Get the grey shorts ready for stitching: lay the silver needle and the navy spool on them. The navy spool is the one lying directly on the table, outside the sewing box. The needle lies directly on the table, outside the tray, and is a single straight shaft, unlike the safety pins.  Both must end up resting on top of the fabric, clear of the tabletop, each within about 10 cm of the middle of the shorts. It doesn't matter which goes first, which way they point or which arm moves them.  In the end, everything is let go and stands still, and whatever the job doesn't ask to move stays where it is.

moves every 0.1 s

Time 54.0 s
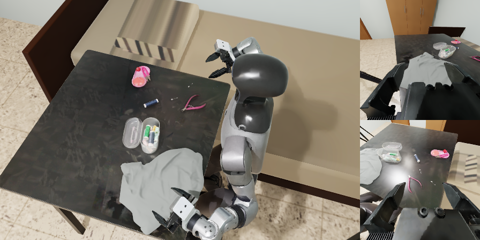C555 R527727462419559492492502600081e587725445 L488730333426527562563492577082e553738329

R487505498501497498500
R475509496501494496500
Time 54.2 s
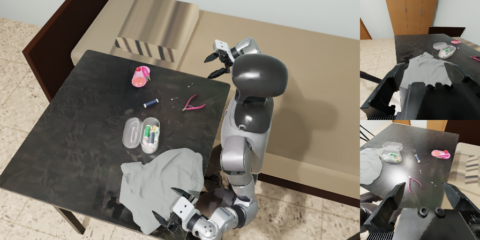C555 R525727462420559491489502599081e585725446 L488730333426527562563492577082e553738329

R459516494502490492500
R449522492503488489500
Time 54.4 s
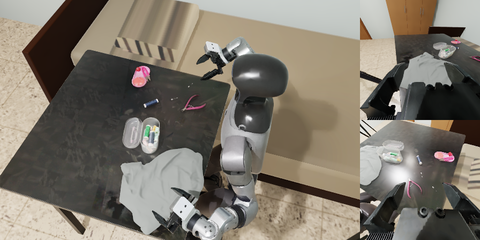C555 R516729461423562486483500598081e579724451 L488730333426527562563492577082e553738329

R443527491503486488500
R443530490503486487500
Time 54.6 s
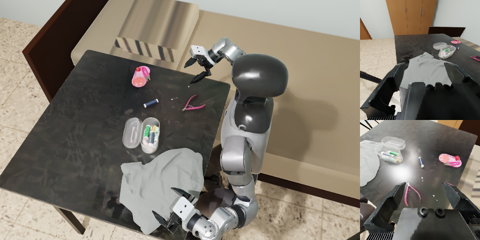C555 R505733459428567480474500596081e569723455 L488730333426527562563492577082e553738329

R443531490504485487493
R443531491505485486493e446482512
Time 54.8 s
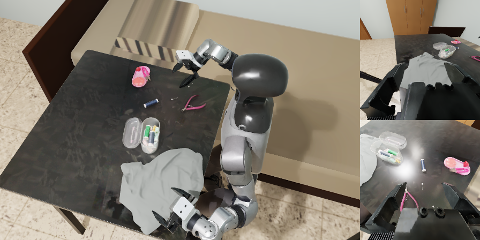C555 R494737457435572476465500594077e560720458 L488730333426527562563492577082e553738329

R446533492505486487493e447483505
R450535490504486488500
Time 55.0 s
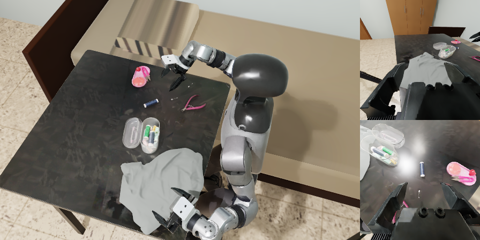C555 R484743455442577472457500590073e550717458 L488730333426527562563492577082e553738329

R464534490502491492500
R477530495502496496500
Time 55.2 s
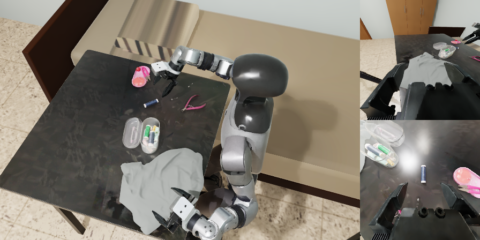C555 R479750453449580469452503588072e543717457 L488730333426527562563492577082e553738329

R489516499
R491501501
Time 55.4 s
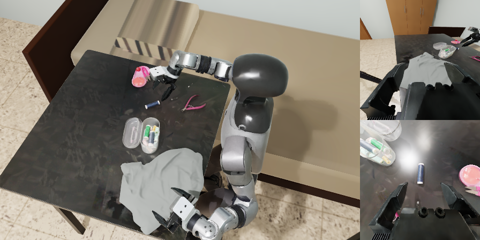C555 R478754453450581469452504588072e542718455 L488730333426527562563492577082e553738329

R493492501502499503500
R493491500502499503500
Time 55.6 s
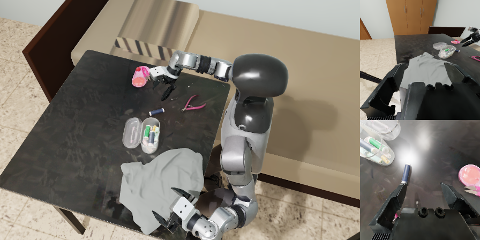C555 R478754453450581470452503588072e542718455 L488730333426527562563492577082e553738329

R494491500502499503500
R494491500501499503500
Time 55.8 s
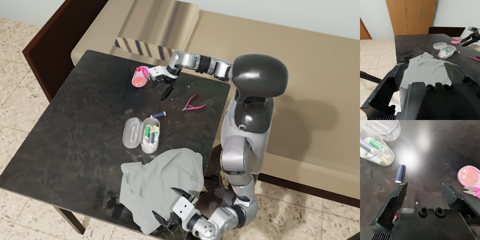C555 R477753453450581470452502587072e542718455 L488730333426527562563492577082e553738329

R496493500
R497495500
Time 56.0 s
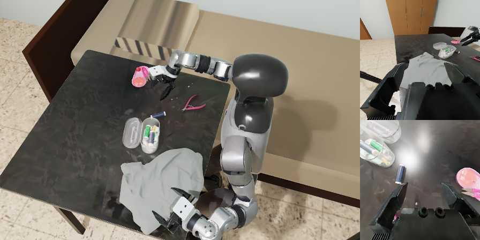C555 R477752453449581470451502587072e541718455 L488730333426527562563492577082e553738329

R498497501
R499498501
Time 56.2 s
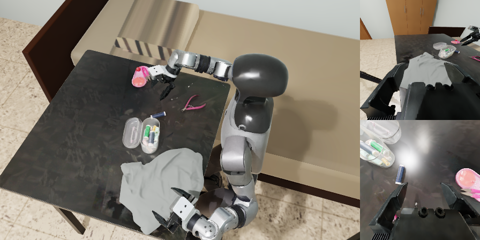C555 R476752453449581470451501587072e541718455 L488730333426527562563492577082e553738329

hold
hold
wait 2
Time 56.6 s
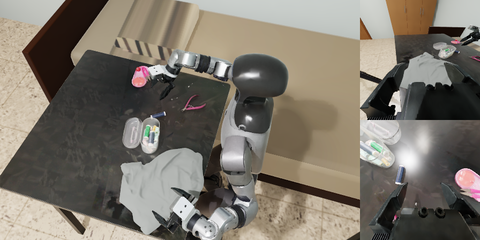C555 R476752453449580470451501587072e541718455 L488730333426527562563492577082e553738329

R503501486499504503484
R506502472498508506484
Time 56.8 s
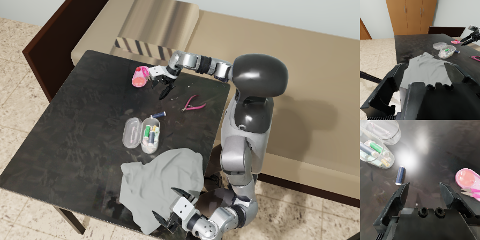C555 R477753450446580472454500589061e543720454 L488730333426527562563492577082e553738329

R508503457496511508477
R508503452495513510484
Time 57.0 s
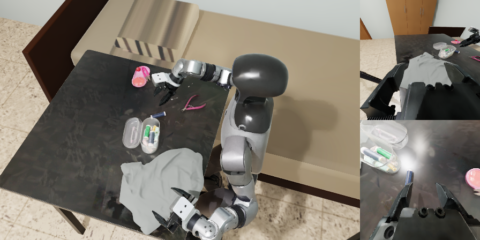C555 R478753445442577473458500591049e545725452 L488730333426527562563492577082e553738329

R504514460497509507492
R500524472500505503500
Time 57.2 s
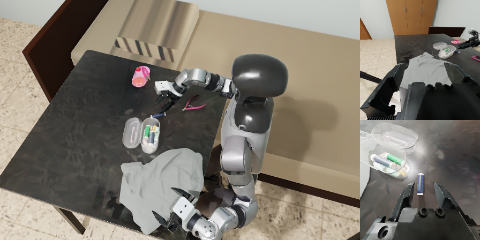C555 R479756435436572475465502594042e547732444 L488730333426527562563492577082e553738329

R497525487
R497523489
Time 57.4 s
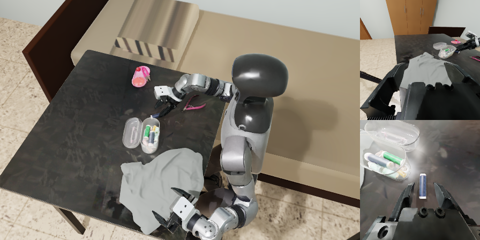C555 R478759433435572476466501594042e547734442 L488730333426527562563492577082e553738329

R498517494
R499515493
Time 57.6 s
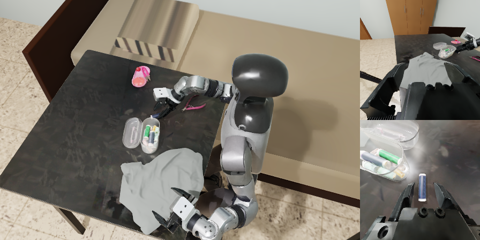C555 R477762433435572477467500594042e547735441 L488730333426527562563492577082e553738329

R501511494499498499460
R503508494499498499460
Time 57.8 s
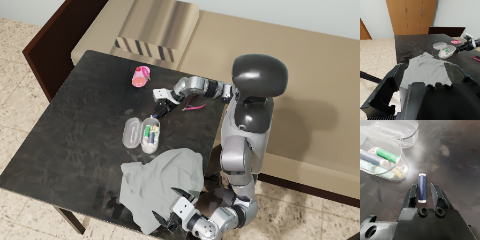C555 R477763433435572477466500594021e547735441 L488730333426527562563492577082e553738329

R503505494499498499473
R503505494499498498484
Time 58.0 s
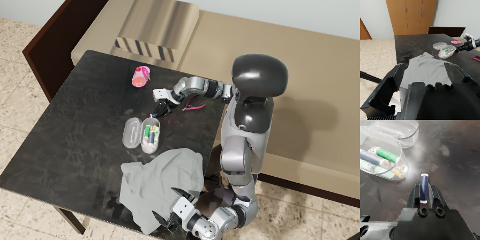C555 R477763433434572477466500594016e547735441 L488730333426527562563492577082e553738329

R503505494499499498484
R503505494500499498484
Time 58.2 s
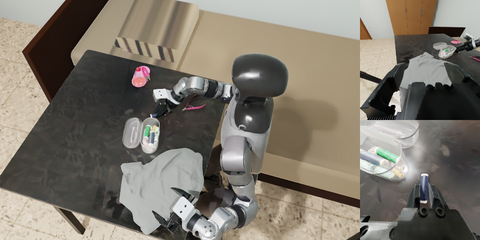C555 R477763433434572477466500594016e547735441 L488730333426527562563492577082e553738329

R505489493
R507473493
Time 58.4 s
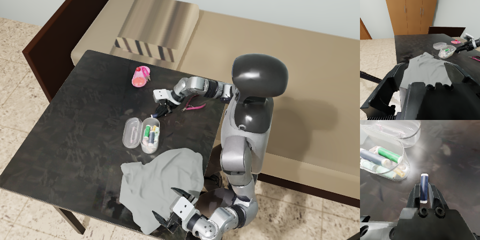C555 R478761432436573477466500594016e547734441 L488730333426527562563492577082e553738329

R514466490
R521469487
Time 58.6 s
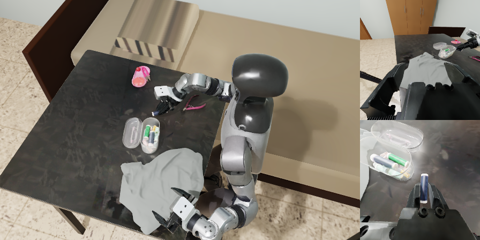C555 R480755431436573477466499594016e546733442 L488730333426527562563492577082e553738329

R516482490
R508492496
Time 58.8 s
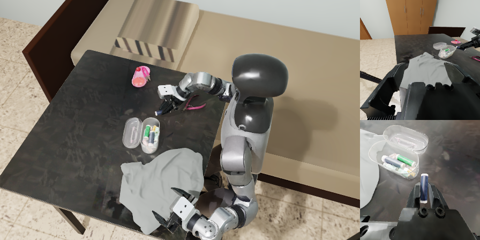C555 R483752429436573477465500594016e546734442 L488730333426527562563492577082e553738329

R502499500
hold
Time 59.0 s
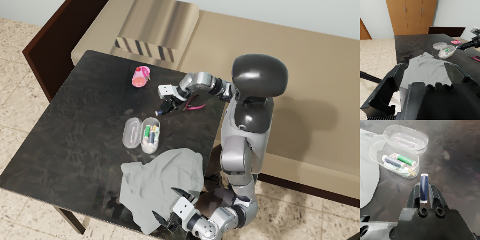C555 R483752429436573477466500594016e546734442 L488730333426527562563492577082e553738329

hold
hold
